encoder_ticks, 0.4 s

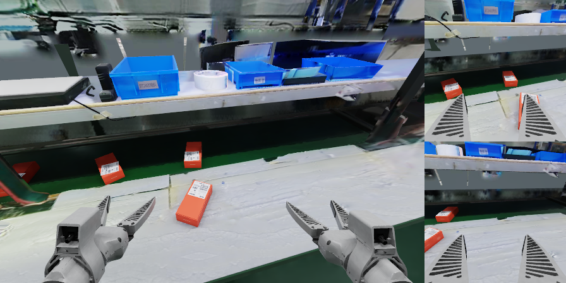R joints -127 3 9 -164 4 -18 7, 348 -263 218, 93 0 -36, 1 -100 3, 119. L joints 128 -3 -9 -164 -5 16 -6, 352 255 235, 94 -1 -33, -2 -100 -2, 118. Base. Camera 53 27 657, 81 -1 -58, -1 -100 0
607,2087,2154,187,2097,1844,2126,119,3500,2019,1949,178,1995,2228,1977,118,0,0,2048

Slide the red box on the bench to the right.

607,2087,2154,187,2097,1844,2126,119,3500,2019,1949,178,1995,2227,1977,118,17,-10,2047
